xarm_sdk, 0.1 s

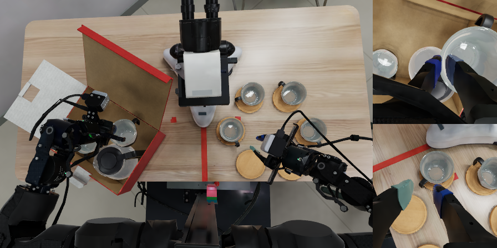R 197 -139 161, 35 67 -66, 90 -44 2, 24. L 234 256 190, 18 -21 -96, -29 -94 16, 5. Camera 143 -4 926, 14 7 -99, 1 -100 -7
right.set_servo_cartesian([196.7, -139.1, 160.9, 177.9, -48.9, 65.2])
right.set_gripper_position(206)
left.set_servo_cartesian([234.3, 255.6, 190.1, 170.8, -13.3, -14.8])
left.set_gripper_position(46)

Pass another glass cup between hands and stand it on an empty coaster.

right.set_servo_cartesian([195.2, -125.1, 169.8, 177.4, -49.0, 67.8])
right.set_gripper_position(217)
left.set_servo_cartesian([230.6, 235.9, 196.7, 170.8, -14.3, -18.6])
left.set_gripper_position(0)
